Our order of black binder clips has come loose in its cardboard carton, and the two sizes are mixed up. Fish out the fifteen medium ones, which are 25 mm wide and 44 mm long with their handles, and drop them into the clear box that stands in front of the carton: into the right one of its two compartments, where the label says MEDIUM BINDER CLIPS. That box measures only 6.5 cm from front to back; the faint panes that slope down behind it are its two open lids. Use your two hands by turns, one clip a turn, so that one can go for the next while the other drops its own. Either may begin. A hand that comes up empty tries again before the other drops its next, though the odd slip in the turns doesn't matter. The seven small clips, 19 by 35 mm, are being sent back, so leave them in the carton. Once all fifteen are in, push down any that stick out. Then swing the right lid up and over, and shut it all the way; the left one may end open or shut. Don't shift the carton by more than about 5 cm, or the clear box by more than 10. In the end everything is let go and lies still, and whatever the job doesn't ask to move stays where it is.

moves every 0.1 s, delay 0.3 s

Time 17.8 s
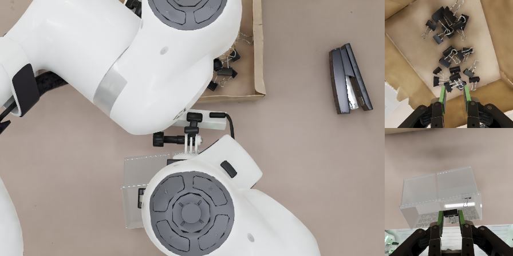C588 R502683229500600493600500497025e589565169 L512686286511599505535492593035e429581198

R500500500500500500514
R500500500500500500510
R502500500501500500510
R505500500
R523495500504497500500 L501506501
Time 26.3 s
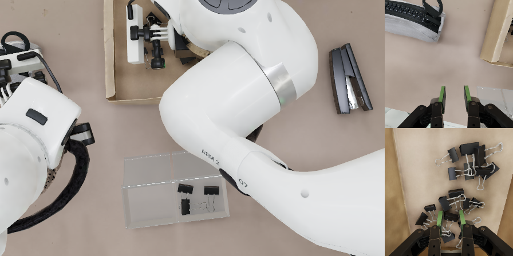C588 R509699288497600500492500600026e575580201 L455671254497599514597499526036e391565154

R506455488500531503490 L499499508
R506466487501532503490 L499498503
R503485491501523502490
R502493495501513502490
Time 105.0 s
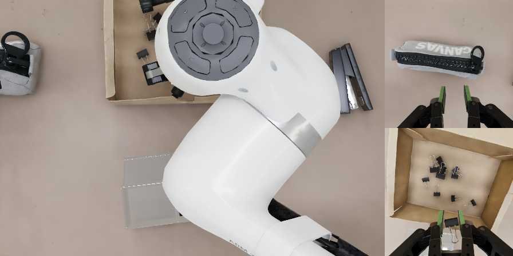C588 R504675278497599510596500529025e587572192 L426671271497599517598500517036e389565155

hold
hold
hold
hold
R502500491502502500490 L510500502499501500500
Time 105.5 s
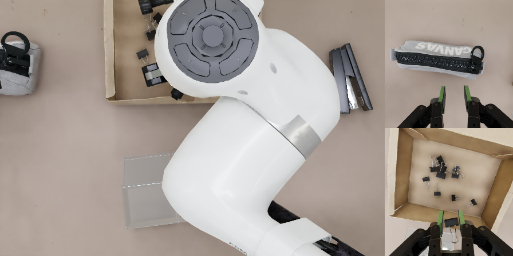C588 R503675278497599510596500529025e587571191 L426671271497599517598500517036e390565155

R504500481505504501490 L519501505
R509502458511509503490 L542502512497503501500
R513503442515513504490 L557503516496504502500
R517512431517515503490 L569503519495504502500
R516518431518516502490 L568502520495504502500
R512522443515514501490 L566501520495504502500
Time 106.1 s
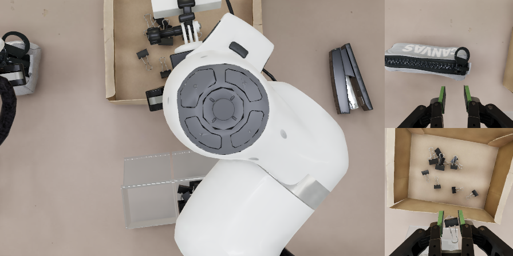C588 R505675271496598517597500522025e587568182 L434672272497599516599500515036e392564159

R510520453513511500490 L568501520495504503500
R505510476508507500490 L568510519495504503500
R502504491504503500490 L566517520495504502500
L552530517495503502500
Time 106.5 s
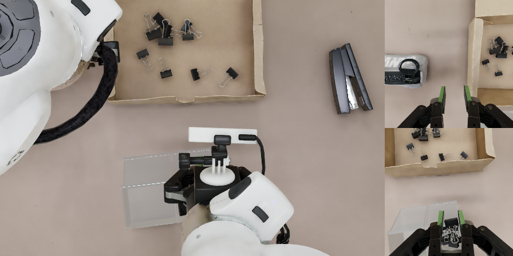C588 R511682240500591542600500499024e590564151 L466673280495599510600504507036e409568179

L539536514496502502500
R498501500 L519525508
R498501500 L508510504
L500498500
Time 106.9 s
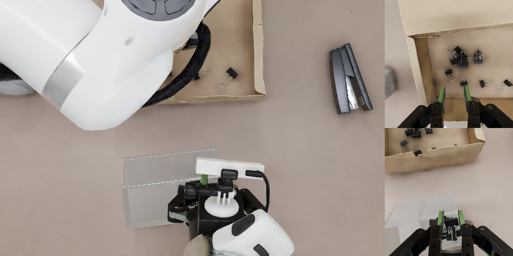C588 R513684236503588547600500494024e589565144 L490683287492600504600508501036e424577194

hold
L500503499
hold
hold
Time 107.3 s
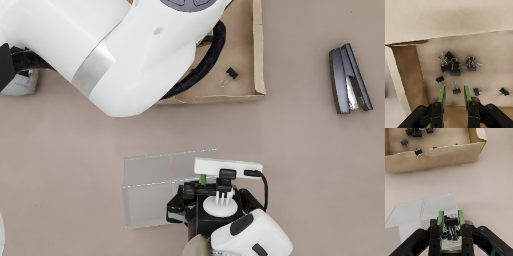C588 R512684236502588547600500495024e589565145 L494687288491600503600509500036e428581198

hold
R500500500500500500514 L501507501
R500500500500500500511 L501513501
R502497501500499500511 L500519501500501499500
R504493503 L499519500
